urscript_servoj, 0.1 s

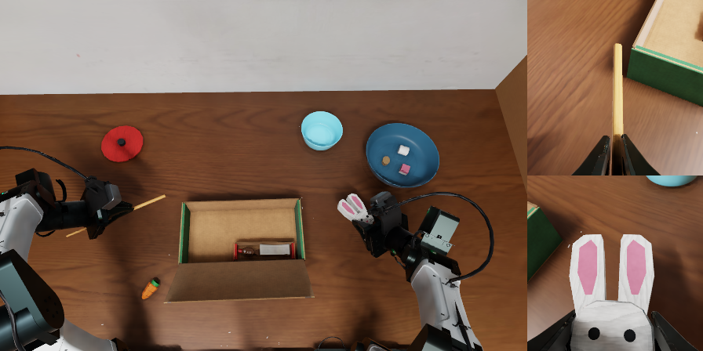R joints -27 81 37 -15 -43 -43, 316 -286 94, 64 43 -63, 49 -86 -9, 43. L joints 26 108 73 -61 53 94, 346 276 114, 30 -73 -62, -91 -41 3, 7. Camera 78 -32 896, 41 -2 -91, -2 -100 1
servoj([-0.4697, 1.4214, 0.6460, -0.2692, -0.7526, -0.7444]) # right
rq_move(134) # right
servoj([0.4496, 1.8889, 1.2768, -1.0592, 0.9222, 1.6406]) # left
rq_move(236) # left

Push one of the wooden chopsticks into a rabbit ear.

servoj([-0.3768, 1.4057, 0.7670, -0.4387, -0.8660, -0.9461]) # right
rq_move(255) # right
servoj([0.2504, 1.7911, 1.2657, -1.0954, 0.9252, 1.6029]) # left
rq_move(255) # left
